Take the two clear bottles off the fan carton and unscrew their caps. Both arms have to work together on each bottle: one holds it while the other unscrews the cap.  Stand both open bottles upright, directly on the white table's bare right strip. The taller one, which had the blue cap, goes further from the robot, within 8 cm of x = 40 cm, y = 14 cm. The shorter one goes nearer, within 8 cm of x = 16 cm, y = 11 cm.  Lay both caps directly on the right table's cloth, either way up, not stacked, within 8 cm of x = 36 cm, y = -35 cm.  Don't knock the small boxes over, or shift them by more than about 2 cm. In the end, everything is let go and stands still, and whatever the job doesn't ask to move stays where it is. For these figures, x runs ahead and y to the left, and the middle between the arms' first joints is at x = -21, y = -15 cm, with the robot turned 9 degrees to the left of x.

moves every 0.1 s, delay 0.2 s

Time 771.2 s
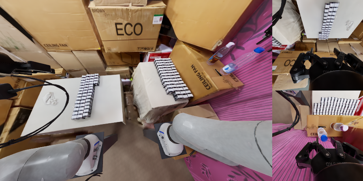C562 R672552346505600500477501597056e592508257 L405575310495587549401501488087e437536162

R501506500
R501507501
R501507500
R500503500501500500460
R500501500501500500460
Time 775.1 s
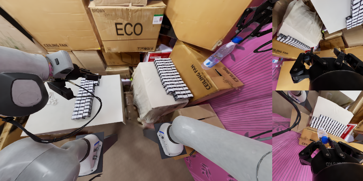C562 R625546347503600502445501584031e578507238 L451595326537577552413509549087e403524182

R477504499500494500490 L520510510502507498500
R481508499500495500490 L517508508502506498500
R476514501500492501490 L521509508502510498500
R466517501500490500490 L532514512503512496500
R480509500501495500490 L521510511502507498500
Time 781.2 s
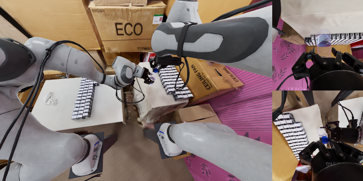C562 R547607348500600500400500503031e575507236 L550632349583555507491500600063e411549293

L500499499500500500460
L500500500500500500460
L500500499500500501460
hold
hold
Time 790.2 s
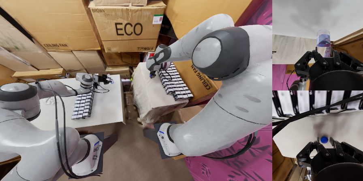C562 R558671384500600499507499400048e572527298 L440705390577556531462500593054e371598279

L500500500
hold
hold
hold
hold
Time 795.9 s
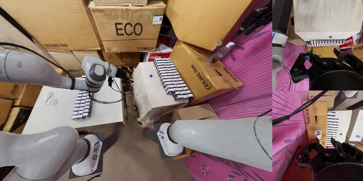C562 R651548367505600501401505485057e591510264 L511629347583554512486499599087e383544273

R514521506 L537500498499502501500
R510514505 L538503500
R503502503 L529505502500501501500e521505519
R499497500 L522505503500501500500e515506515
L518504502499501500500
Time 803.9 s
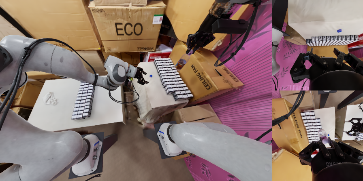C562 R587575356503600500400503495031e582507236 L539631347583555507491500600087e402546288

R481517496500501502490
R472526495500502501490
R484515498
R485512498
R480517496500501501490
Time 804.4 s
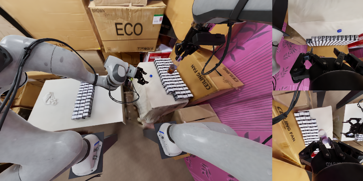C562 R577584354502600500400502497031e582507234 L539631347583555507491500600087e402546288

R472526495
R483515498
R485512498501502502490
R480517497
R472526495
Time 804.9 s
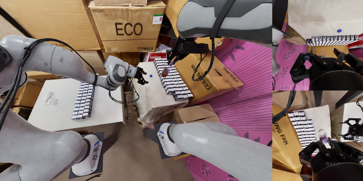C562 R569592353501600500400501499031e581507234 L539631347583555507491500600087e402546288

R483515498
R485512498500501501490
R482515497500502501490
R476522496
R482517498
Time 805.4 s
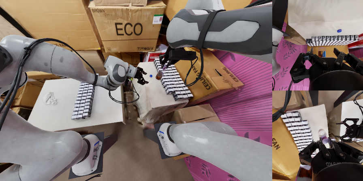C562 R558602350500600500400500501031e580507234 L539631347583555507491500600087e402546288

R488510499500501501490
R488508499
R488509499
R491508500
R493505500500501501490
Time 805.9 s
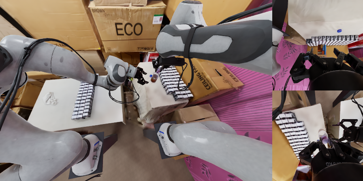C562 R550609349501600501400501501031e579507236 L539631347583555507491500600087e402546288

R493504500
R493504500
R494505500
R493505500
R495503500
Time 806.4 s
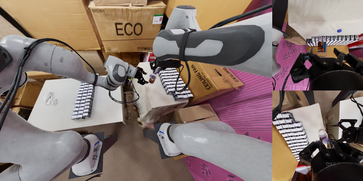C562 R548612348500600501400500502031e579507238 L539631347583555507491500600087e402546288

R497501501
hold
hold
L509500501
L518501501500501500500
L523502503
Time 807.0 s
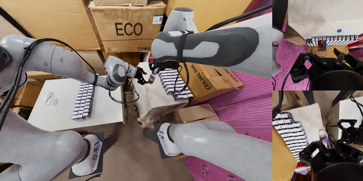C562 R547612348500600501400500502031e579507238 L539631347583555507492500600087e404546289

L519502504
L513501503
L506501501
L506501501
L506501502
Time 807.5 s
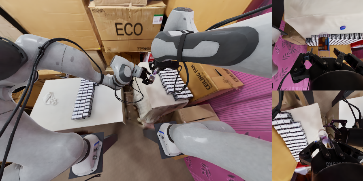C562 R547612348500600501400500502031e579507238 L548631348583556506493500600087e410547291

L507501502
L504501502500500500460
L501501501500500500460
L500501501500500500460
L500501500500500500460
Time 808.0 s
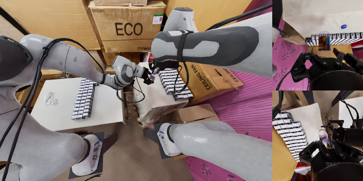C562 R547612348500600501400500502031e579507239 L550631348583556506492500600073e412547292

L500501500500500500460
L500501500500500500460
L500501500499501500460
L500501499499501500460
L500501500500500500460
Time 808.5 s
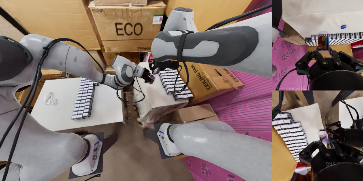C562 R547613348500600500400500502031e579507239 L550631348583556506493500600047e412547292

hold
hold
hold
hold
R500499500500477500490
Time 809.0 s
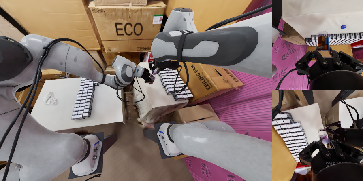C562 R547613348500600500400500502031e579507239 L550631348583556507492500600047e412547292

R500499500500453500490
R501499500499446501490
R501499500499446500490 L500502500e497506502
R501499500499447500490 L500503500e496507503
R500500500499469500490 L499503500
R500499500499468500490 L499504500
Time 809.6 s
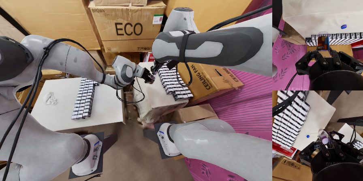C562 R546613348500600500444500417031e582507240 L550632348583555506493500600047e411548293

R500498500500455500490 L499506500
R501499500499453500490 L500507500
R503502499499468500490 L502502500
R503503500500488500490
R502503500 L501498501
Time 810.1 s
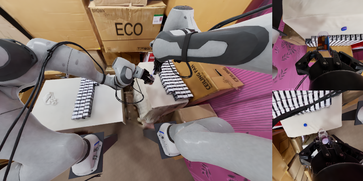C562 R546612348501600500505499400031e583507240 L550635348583556506492500600047e411550293

R502503500 L501498500
R502502500 L501498500
R502501500 L501498500
R502502500
R502502500
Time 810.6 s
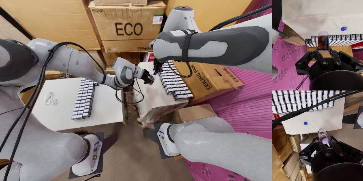C562 R546612348500600500507500400031e584507240 L550635348583556506492500600047e411550294

hold
hold
hold
R500489500 L499502500
R500478500 L499503500
R505476505 L487503498
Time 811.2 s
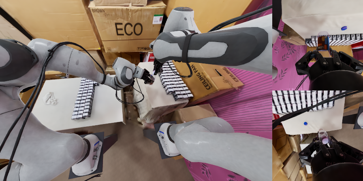C562 R546612348500600500508500400031e584507240 L550634348583556507492500600047e410550293

R510485508 L475501497
R513498514 L463498496500499499490
R512502515 L462496494
R511504514 L465496494500499500490
R507502508 L480497496
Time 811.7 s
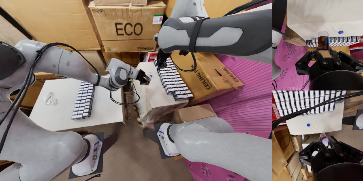C562 R551605354500600500507500400031e584507242 L537635346583556507492500600047e401550290

R507503508 L479500496500499500490
R508505511 L473501496
R512508515 L461503495500498500490
R507506510 L474500495
R504507506 L480502496e481505489
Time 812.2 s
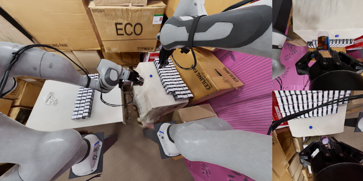C562 R557607361501600500507500400031e583507247 L522636344582556509489500599047e390549282

R504512505 L477504497501499499490e480507488
R507518509 L464507496
R504513506 L473504495
R501511502 L480504496500499500490
R500514501 L478508498
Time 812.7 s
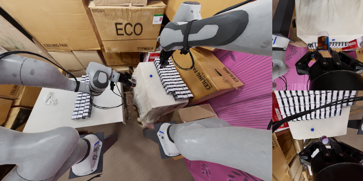C562 R560613365501600500507500400031e581507253 L508638341583556510488500599047e378550274

R502522503 L466513496
R501516502 L474508496
R500512500 L480508497500499499490
R499514498 L479513497
R499522499 L469517496500498499490
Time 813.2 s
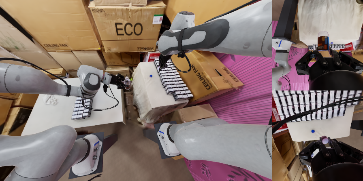C562 R561620366501600500508500400031e580508258 L497642339582556511486500599047e370552265

R499516500 L477509497
R499513499 L481511497
R499515498 L480517498500499501490
R499523498 L471522497
R498516499 L480512498e488511488
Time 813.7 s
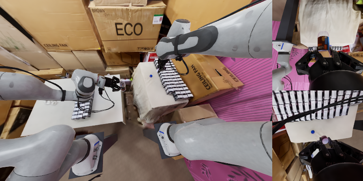C562 R562629366501600500508500400031e579509262 L484651337582556513484501599047e365555260

R498513499 L483513497501499499490e488514489
R498514498 L481519498
R499522498 L473526497
R499516499 L482514499
R498513499 L483514499500499499490
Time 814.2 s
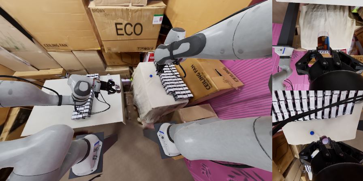C562 R562639366501600500508500400031e577510266 L472661335581556515482500598047e360560254

R498515498 L481519498
R499523498 L473526497500498500490
R498516499 L483515498
R498513499 L484514498
R498514498 L481520498500499500490
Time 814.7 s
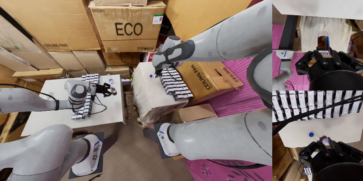C562 R562647367501600500508500400031e576512272 L462670333581556516480500598047e356565250

R499522498 L472528497
R499516499 L483516498
R498513499 L487516499
R498515498 L485523500500499500490
R498523498 L480533499
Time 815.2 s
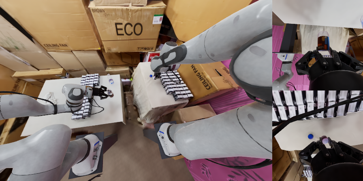C562 R562654367501600500508500400031e574514278 L453679331581556517479500598047e353571246

R498516499 L488521499
R498513499 L492520500501499500490
R498513499 L492524501
R499519498 L492531500500498500490
R499516499 L494526501
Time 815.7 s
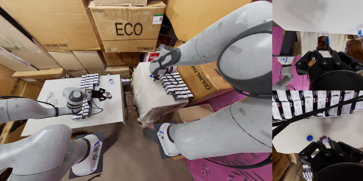C562 R562663366501600500508500400031e572517283 L446692330581556518478500597047e352578245

R498506499 L496512501
R498502499 L497509502
R498503499 L499511501
R499505498 L499514501
R499505499 L499512501
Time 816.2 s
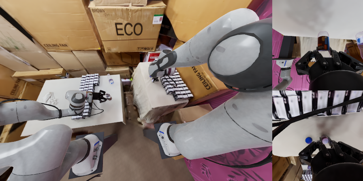C562 R562667366501600500508500400031e571519286 L445700330581556519477500597047e352585246

R498504499 L499509502e499511498
R498503499 L498509502e499509498
R498503498 L499508501500499500490
R499503498 L498508500
R498502498 L498506501
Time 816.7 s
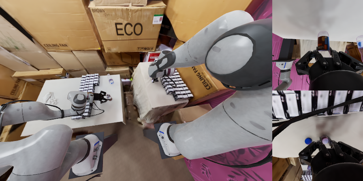C562 R562669366501600500508500400031e571520287 L445705330581556519476501597047e352589247

R498501499 L499504502
R498501499 L500503501
R499501498 L499502501
R499501498 L499502501
L499501501
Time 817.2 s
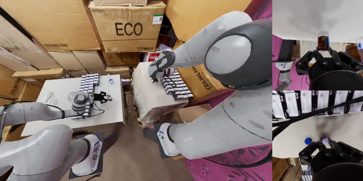C562 R561670366501600500508500400031e571520288 L445706330581556520476500597047e352590247

hold
hold
R499500499499501501518 L499503501
R499500499499500501518 L500504501
R500500500500500500518 L500504500
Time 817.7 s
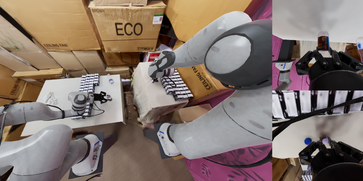C562 R561670366500600500507500400031e571520288 L444707330581556520476500597047e352590247

R500500500500500500510 L500500500
R500500500
L500499500
hold
hold
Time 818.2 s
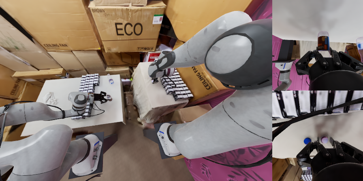C562 R561670366500600499508499400049e572519287 L445707330581556520476500597047e352591247

hold
R500493500 L499500499500500500540
R500486500 L499500499500500500540
R500474500 L499500499500500500540
R501468499 L500499500500500500532
R501466498500501500539 L489492497500500500523
R501467498500501500539 L479485495500500500514
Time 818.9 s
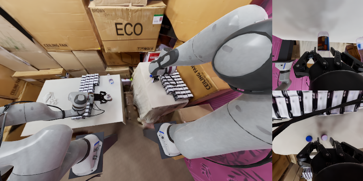C562 R561661367499600499508499400049e573516282 L445707330581556520476500597073e352589245

R501468498500500499536 L466473490
R501467499500500499527 L462468488
R501467499500500499517 L467461490
R501467499500500500508 L474457493
R501479499 L488467496
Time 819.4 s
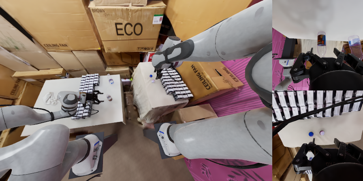C562 R561643366499600499507499400088e576511271 L428694326580556520476500597087e350579235

R501490499 L495482498
R501499500 L501491500
R501498501 L500492501
R501496501 L498491500
R501496500 L497492499
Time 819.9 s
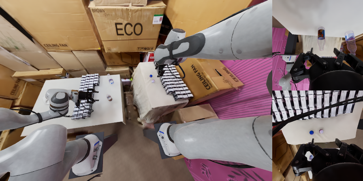C562 R561636366499600499507499400088e578510266 L424683325580556520476500597087e351569228

R501496499 L498492500
R501496499 L499492500
R501497499 L499494499
L499497499
hold
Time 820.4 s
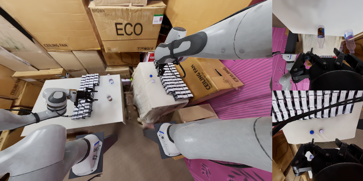C562 R561635366499600499507499400088e578509265 L424680325580556520476500597087e351567226

hold
hold
hold
hold
hold
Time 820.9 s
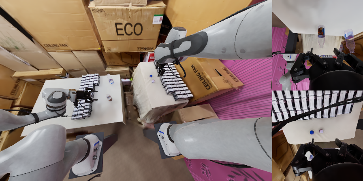C562 R561635366499600499507499400088e578509265 L424680325581556520476500597087e352567226

hold
hold
hold
hold
hold
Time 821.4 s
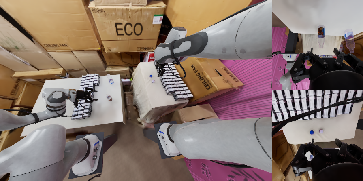C562 R561635366499600499507499400088e578509265 L423680325581556520476500597087e351567226

hold
hold
hold
hold
hold
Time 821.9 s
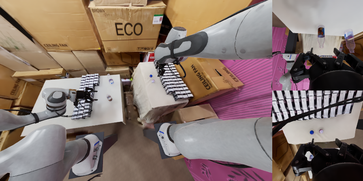C562 R561635366499600499507499400088e578509265 L424680325581556520476500597087e351567226

done
